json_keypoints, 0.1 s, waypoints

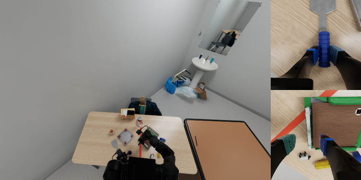R 293 -45 102, 2 1 -100, 75 -66 1, 44. L 180 179 24, 51 35 -78, 57 -82 0, 20. Camera -75 47 1195, 70 1 -72, 4 -100 2
{"right": {"points": [290.6, -46.0, 221.6, 268.5, -24.1, 101.4, 316.9, -66.4, 101.9]}, "left": {"points": [118.6, 136.3, 118.3, 191.4, 162.4, 24.5, 168.6, 195.1, 24.3]}}

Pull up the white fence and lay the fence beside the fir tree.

{"right": {"points": [287.1, -53.1, 207.6, 269.0, -37.3, 87.6, 305.0, -69.6, 87.7]}, "left": {"points": [119.0, 136.4, 118.6, 185.7, 170.4, 24.3, 174.0, 187.0, 24.2]}}
